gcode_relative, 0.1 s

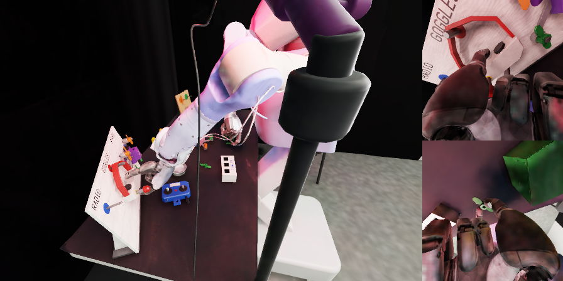R 246 -3 45, 16 5 -99, 28 -96 0, 13, tips -47 -78 196, -45 -99 196, -28 -75 101, -8 -76 93, 11 -84 84. L 577 397 113, 97 6 -25, -24 -11 -96, 55, tips -54 63 198, -52 129 197, -28 79 96, -7 80 91, 13 87 82. Camera 236 816 597, 12 -82 -55, -99 -15 0

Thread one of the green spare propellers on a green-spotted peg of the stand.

T1 G91 G1 X-0.3 Y-0.1 Z-0.6 A0.0 B0.0 C0.0 S5.5
T2 G91 G1 X0.0 Y0.0 Z0.0 A0.0 B0.0 C0.0 S58.2
